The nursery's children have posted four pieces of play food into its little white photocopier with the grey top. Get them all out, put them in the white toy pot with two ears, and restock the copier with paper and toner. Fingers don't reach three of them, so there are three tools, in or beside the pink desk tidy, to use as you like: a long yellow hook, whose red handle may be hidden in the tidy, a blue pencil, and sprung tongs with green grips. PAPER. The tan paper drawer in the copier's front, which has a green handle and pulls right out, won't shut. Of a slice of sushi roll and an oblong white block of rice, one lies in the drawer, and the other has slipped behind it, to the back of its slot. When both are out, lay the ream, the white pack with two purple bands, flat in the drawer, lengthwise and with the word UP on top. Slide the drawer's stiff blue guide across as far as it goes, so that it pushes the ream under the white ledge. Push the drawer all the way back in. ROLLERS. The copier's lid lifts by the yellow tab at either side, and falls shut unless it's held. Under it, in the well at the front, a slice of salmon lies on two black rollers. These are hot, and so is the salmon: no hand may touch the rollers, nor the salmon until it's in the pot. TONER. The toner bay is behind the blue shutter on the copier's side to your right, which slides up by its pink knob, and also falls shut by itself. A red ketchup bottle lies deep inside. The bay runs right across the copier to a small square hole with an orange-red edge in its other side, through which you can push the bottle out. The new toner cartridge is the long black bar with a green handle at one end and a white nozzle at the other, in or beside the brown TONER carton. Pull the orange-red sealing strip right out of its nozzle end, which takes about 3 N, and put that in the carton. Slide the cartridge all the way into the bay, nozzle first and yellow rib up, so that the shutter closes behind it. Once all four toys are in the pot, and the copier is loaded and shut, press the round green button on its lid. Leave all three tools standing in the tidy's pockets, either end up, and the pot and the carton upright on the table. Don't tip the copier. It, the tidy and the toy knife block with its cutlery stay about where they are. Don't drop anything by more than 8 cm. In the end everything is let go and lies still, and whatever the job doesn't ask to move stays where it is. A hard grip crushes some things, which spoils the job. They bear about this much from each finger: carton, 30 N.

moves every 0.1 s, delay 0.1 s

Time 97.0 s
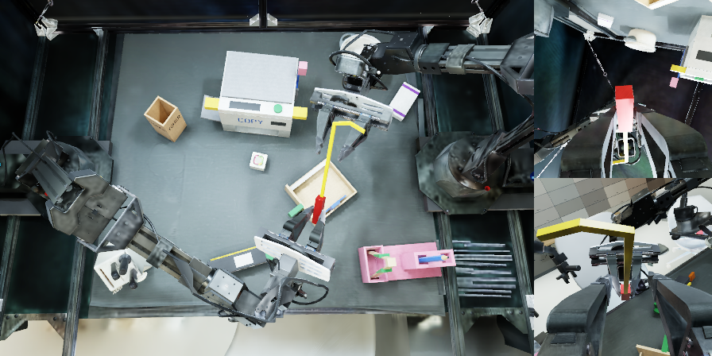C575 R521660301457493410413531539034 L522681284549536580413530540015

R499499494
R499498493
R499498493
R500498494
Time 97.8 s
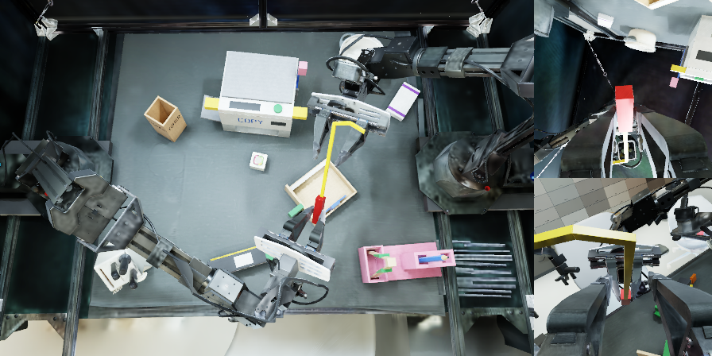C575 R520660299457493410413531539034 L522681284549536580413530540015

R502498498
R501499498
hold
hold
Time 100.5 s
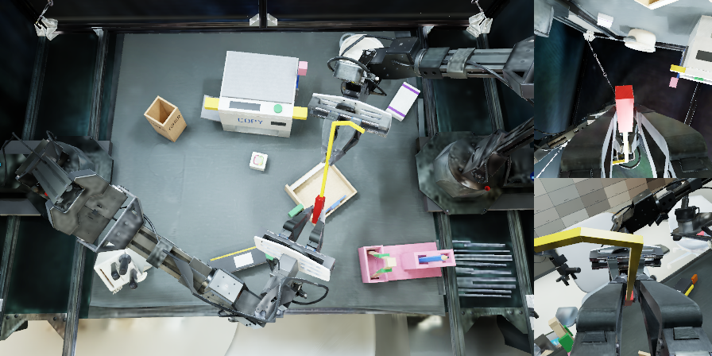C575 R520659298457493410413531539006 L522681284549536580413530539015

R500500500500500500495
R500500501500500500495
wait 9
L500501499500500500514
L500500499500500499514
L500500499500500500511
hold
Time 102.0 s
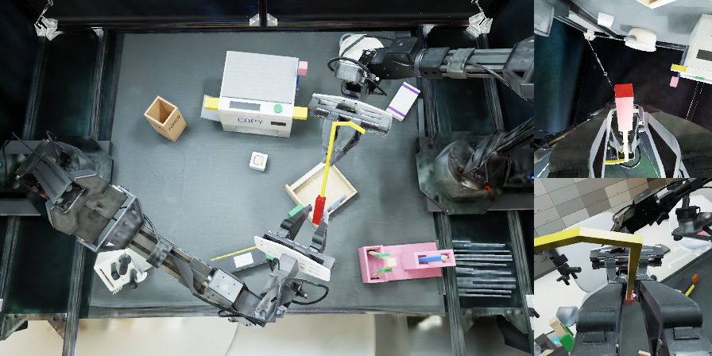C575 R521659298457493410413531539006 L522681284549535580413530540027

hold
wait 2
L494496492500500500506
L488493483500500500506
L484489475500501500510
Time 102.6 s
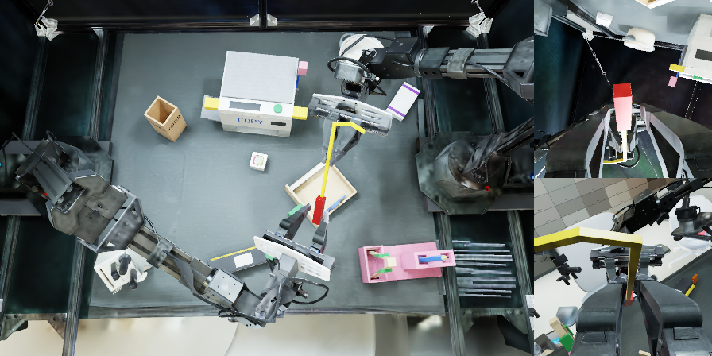C575 R521659298457493410413531539006 L521681284548535581413530538031

L483486468499502499507
L485484477495499493505
L487482491491496487500
R514497497503497501495 L490481501489495485500
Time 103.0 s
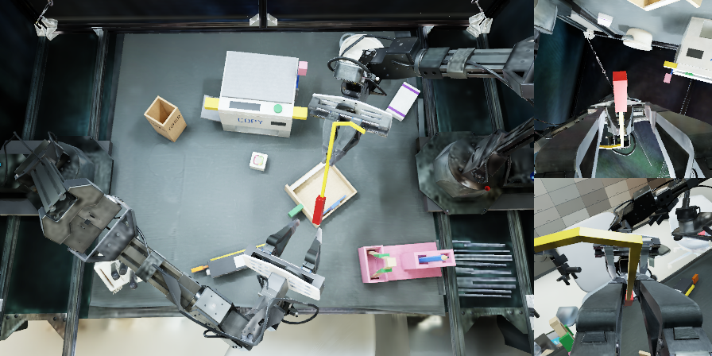C575 R521659298457493410413531539006 L516679276548535580414534537040

R528494495507494502495 L491479505490495486500
R538491493509492502495 L492481505491495487500
R541491493510492502495 L492484505491495488500
R543492492510492501495 L492484505492496487500
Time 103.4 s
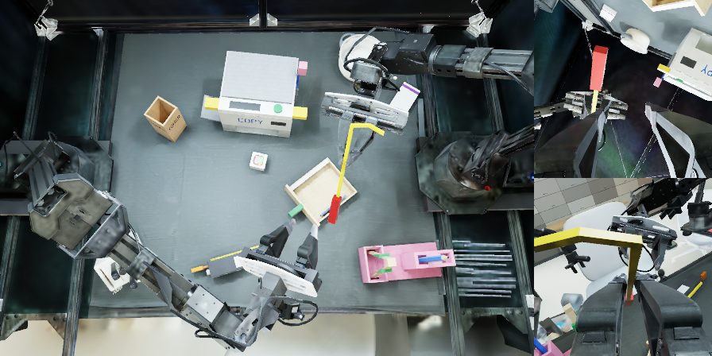C575 R530657297464499407410525535006 L514674277549536579419552526040

R542493492510492501495 L491483505492495488500
R542494491510492501495 L492483505492495488505
R542496490510492500495 L491483504491495487505
R539497489509492500495 L491484504491496487500
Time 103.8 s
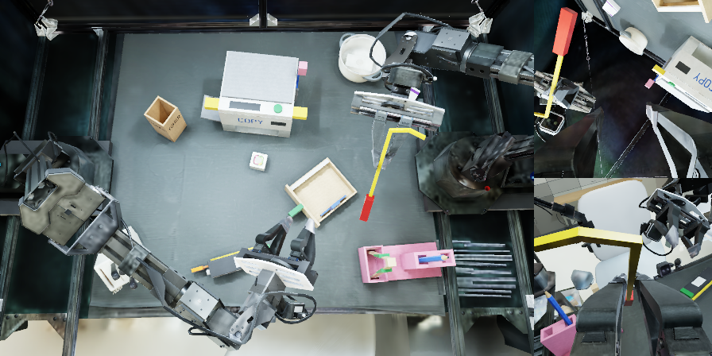C575 R544653294473510404406517528006 L512671278549536579426566516043

R537500487509492500495 L491484505491496487500
R538502484509492500495 L491484504491496487500
R534503484509493500495 L492485504492496488500
R532505482509493500495 L492485504492496488500
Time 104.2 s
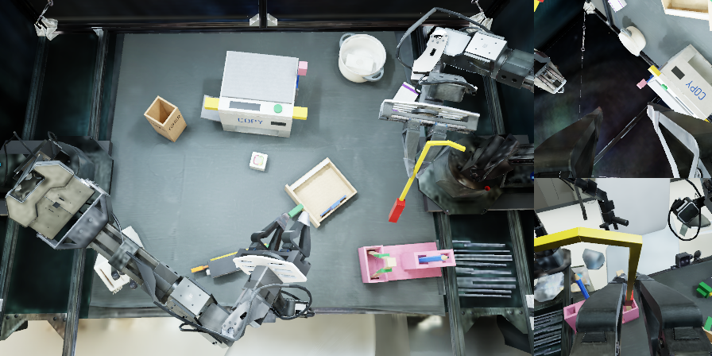C575 R558652289483522404403511520006 L510667279550537579437577504044

R532507478509492499495 L491484504492495487500
R529508478508492499495 L491484503492496488500
R527511475508491499495 L491485503492496488500
R527513473508492499495 L491484504492496487500
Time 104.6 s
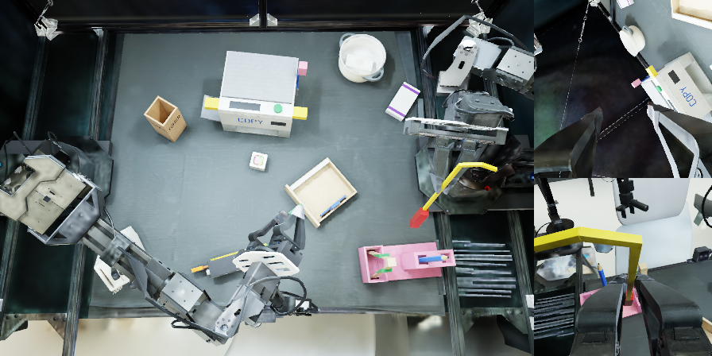C575 R569654282490533406401506513006 L508664281551536578449586493044

R525514472508492499495 L492486504492496488500
R524514471508492499495 L492485505492495488505
R524515470508492499495 L491485504492496488505
R524516470508492499495 L491486504492496488500
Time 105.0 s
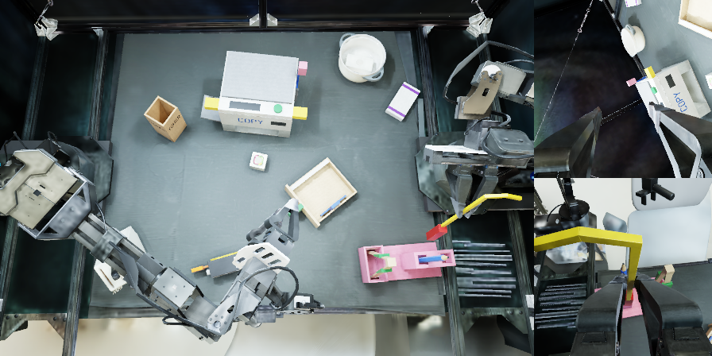C575 R578658272498544410400503504006 L506660282551536578463591482047

R523516470508492500495 L491485504492496487500
R523516469508493500495 L491486504491495487500
R521515471508493500495 L492486504492496488500
R512511482505495499495 L491485505491495486500
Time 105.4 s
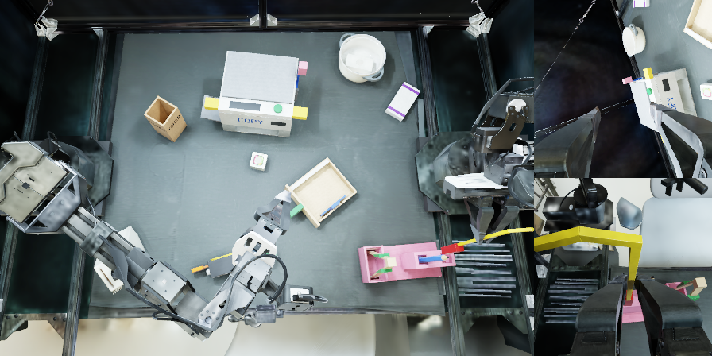C575 R588662262505553415400500494006 L504657283552536578478593471049

R503507493502498498495 L489484505489494484500
R497505499501502498495 L489481506488493482505
R497505500501502497495 L488481506488493482505
R497505500501501497495 L488483506489493482500
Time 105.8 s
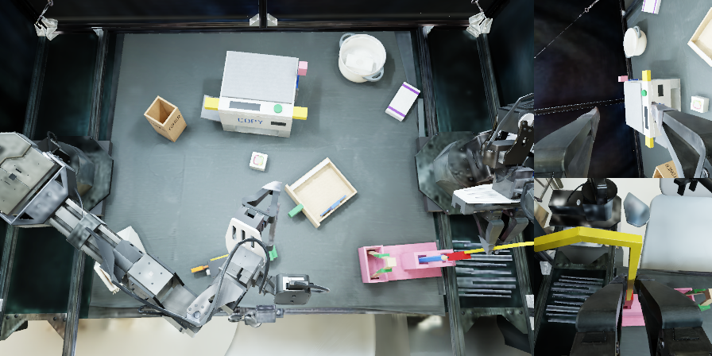C575 R591663259507556417400499491006 L502652285552536577500591458052

R498505499500501497495 L488482506489494482500
R498504499 L489483506489494483500
R499502500 L489483505489494483500
L488483505489493482500
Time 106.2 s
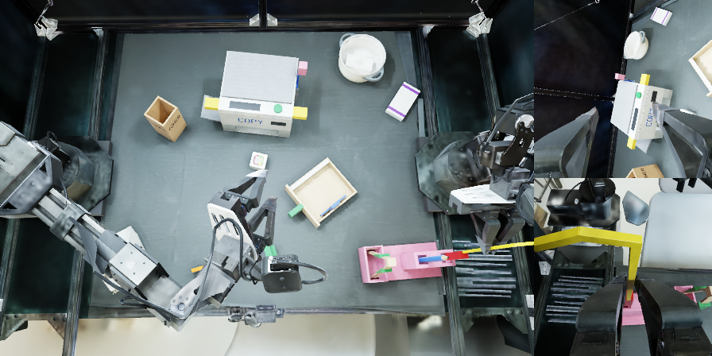C575 R590664259507556417400500492006 L499646287553535577524581446053

L488483505489493482500
L489484504490494484505
L491486503491496486505
L492489502493497489500
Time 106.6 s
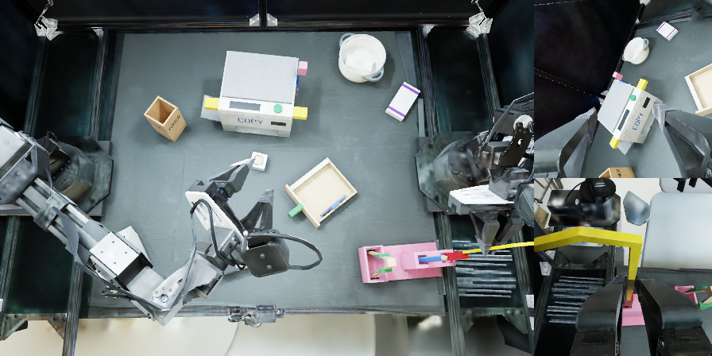C575 R590664259507556417400501492006 L496640289553535577545566440056

L494493500496498493500
L495495499498499494500
L495496500498499494500
L495494500497499494500
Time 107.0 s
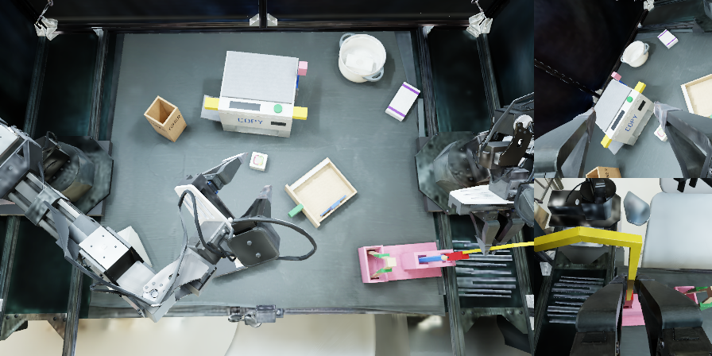C575 R590664259508556417400501492006 L495638290554534577554557438058

L495494500497499494500
L495494500497498494500
L495495499497498495500
L496497499499500496500
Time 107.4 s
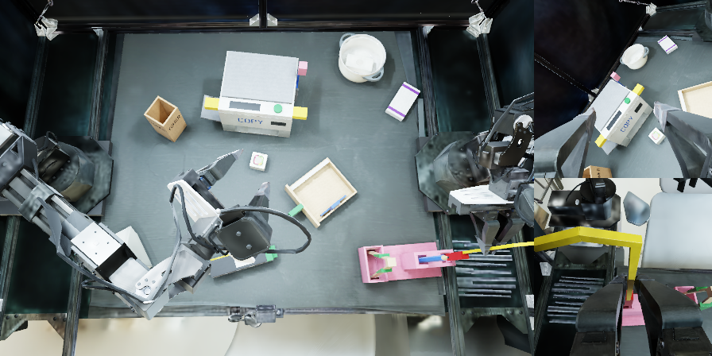C575 R590664259508556417400501492006 L494636291554534577559550437058

L498497498
L498498497
L499499497
L499500497
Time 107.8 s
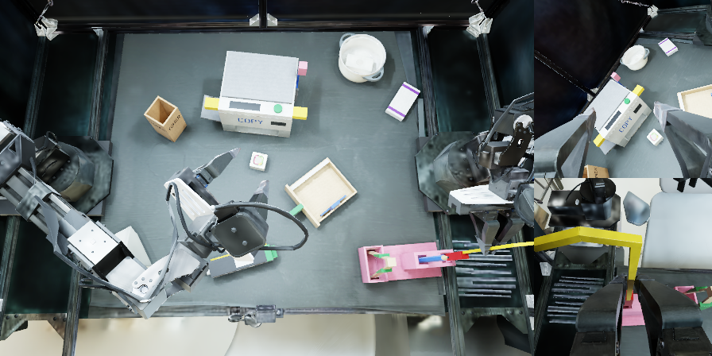C575 R590664259507556417400501492006 L493635291554533577561548437058

L499500498
hold
hold
hold
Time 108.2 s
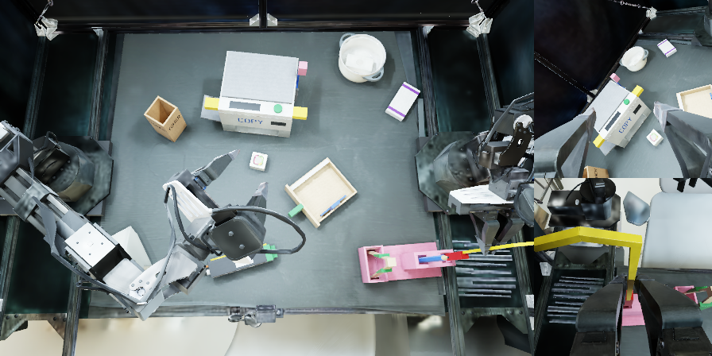C575 R590664259507556417400501492006 L493635290555533577560548437058

hold
R501505499
R501508499
R501511499
R502510499
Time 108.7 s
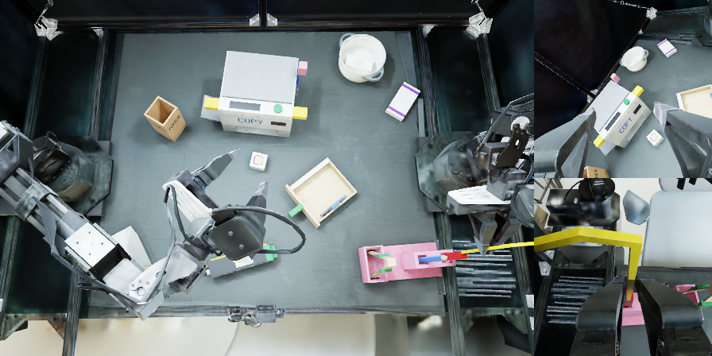C575 R590666259507556417400502493006 L493635290555533577560548437058

R502509499
R502507498
R502507499
R502506499
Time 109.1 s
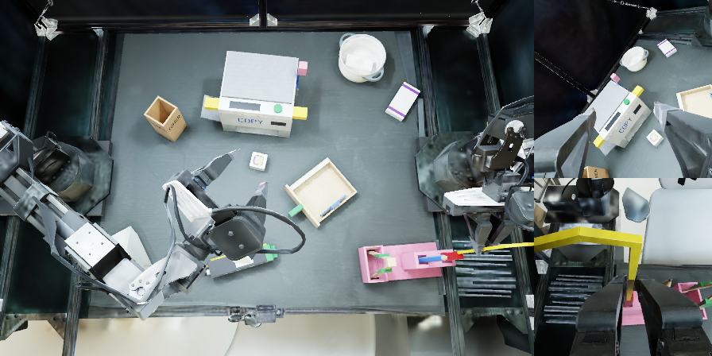C575 R590670259507556417400502493006 L493635290555533577561548437058

R502505499
R501504499
R501505499
R501504499
